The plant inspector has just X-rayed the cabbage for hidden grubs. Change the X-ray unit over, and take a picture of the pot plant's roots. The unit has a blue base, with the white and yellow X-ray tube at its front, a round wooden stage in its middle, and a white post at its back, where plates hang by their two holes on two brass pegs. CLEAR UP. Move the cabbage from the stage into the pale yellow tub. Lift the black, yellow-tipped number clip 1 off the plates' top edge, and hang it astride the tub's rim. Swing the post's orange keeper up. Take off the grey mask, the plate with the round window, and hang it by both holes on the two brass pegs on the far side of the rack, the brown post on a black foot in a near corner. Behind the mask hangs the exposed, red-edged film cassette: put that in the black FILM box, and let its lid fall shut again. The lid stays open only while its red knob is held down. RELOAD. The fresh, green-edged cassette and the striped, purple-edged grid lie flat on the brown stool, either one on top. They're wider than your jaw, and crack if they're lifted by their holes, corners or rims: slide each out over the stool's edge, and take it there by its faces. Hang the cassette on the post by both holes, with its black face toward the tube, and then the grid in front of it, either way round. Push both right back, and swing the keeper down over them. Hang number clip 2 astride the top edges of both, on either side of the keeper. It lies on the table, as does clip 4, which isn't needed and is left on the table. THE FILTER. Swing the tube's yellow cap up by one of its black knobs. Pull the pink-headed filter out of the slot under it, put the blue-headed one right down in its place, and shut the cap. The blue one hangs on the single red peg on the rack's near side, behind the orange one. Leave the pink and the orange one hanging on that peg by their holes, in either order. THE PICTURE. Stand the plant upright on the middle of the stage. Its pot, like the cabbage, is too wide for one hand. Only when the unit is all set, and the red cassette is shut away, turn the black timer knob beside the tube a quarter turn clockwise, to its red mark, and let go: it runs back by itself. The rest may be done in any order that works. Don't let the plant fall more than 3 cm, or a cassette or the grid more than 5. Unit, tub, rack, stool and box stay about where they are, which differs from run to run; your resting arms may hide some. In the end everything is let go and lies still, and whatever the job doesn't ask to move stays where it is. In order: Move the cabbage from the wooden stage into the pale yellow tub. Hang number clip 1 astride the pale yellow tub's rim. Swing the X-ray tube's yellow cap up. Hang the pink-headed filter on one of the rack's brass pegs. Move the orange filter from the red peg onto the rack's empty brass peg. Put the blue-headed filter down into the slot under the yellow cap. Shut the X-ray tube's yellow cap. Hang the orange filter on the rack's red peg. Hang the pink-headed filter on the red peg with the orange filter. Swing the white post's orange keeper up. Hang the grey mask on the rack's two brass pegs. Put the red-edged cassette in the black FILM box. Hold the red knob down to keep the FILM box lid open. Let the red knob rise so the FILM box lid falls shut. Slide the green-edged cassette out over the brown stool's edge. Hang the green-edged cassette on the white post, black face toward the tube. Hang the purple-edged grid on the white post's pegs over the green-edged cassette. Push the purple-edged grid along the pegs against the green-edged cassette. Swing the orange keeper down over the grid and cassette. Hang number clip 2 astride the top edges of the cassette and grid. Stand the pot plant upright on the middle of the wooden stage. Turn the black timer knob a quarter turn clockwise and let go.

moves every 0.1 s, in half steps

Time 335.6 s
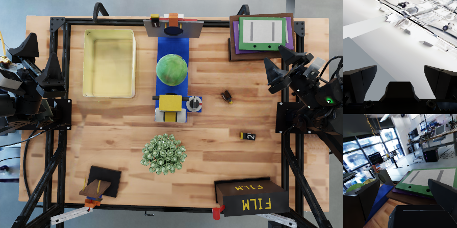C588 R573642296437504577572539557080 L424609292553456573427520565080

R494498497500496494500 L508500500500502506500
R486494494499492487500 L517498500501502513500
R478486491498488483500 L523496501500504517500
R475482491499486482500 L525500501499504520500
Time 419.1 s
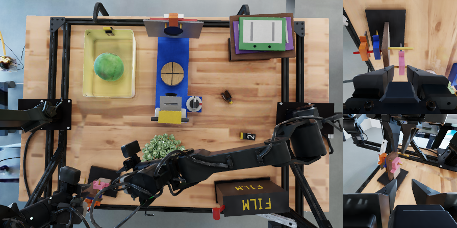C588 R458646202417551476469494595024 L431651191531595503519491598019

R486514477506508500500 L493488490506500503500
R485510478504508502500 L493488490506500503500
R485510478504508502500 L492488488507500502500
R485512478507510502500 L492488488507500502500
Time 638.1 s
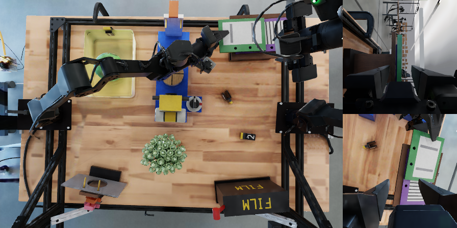C588 R571631295479596518480478595047 L544654317588501548501400500035

L501502501501500499465
L501500501501500499465
L500500500500500500478
L500498500500500500494
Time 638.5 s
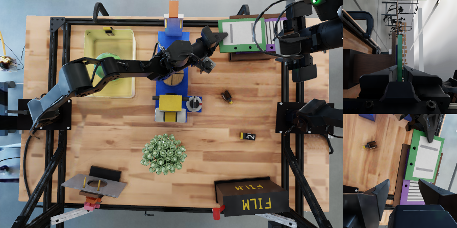C588 R571631295479596518480478595047 L544654317588500548500400499007

L500504500500500500494
L500500500500500500494
hold
hold
hold
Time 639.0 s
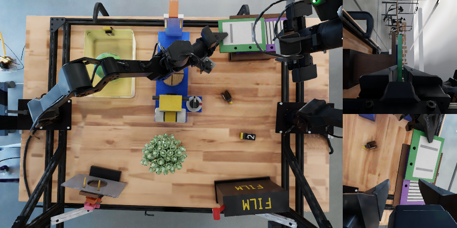C588 R571631295480596518480478595047 L544654317588500548501400499007

hold
L496490498
L493480496
L485478493
L480478491
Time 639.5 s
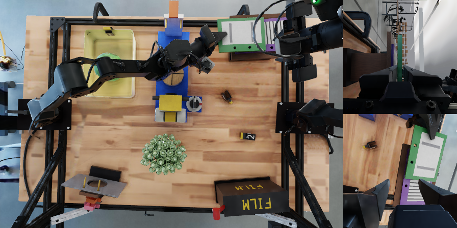C588 R571631295480596518480478595047 L542651316588501548501400500007

L478482488
L478480488
L478480488
L485488493
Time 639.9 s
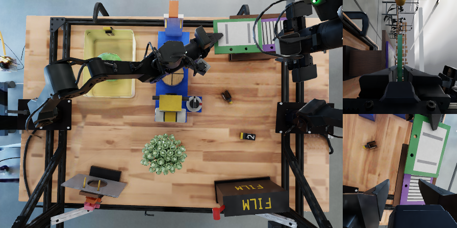C588 R571631295480596518480478595047 L538647314588501548501400500007

L483488491497500500494
L479492487493502501494
L476492484490502501494
L476490484490502501494
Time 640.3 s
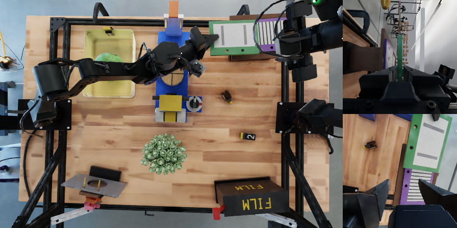C588 R571631295480596518480478595047 L534645311588503547502400504007

L476490484490504501494
L479490484492504500494
L478494488489502500494
L476498487486502500494
